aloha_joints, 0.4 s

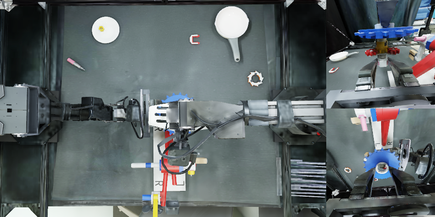R joints 0 13 -13 0 89 -85, -2 -40 206, 0 0 -100, 7 100 0, 40. L joints 1 26 44 0 -72 0, 7 -35 104, 0 -100 1, -100 0 0, 28. Camera -21 -3 832, 6 1 -100, 0 -100 -1
[0.022, 0.451, 0.774, 0.007, -1.256, -0.002, 0.46, 0.000, 0.224, -0.227, 0.007, 1.549, -1.480, 0.66]

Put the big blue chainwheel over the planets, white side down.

[0.022, 0.451, 0.774, 0.007, -1.256, -0.002, 0.00, -0.011, 0.231, -0.203, 0.007, 1.533, -1.477, 0.57]
